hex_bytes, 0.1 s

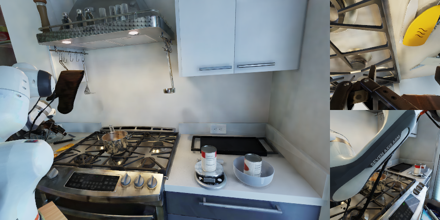R -770 402 1069, 17 83 53, -91 -7 41, 87. Camera 566, -2 25 97, 100 7 0

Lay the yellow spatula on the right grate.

8268578A78007EF814001
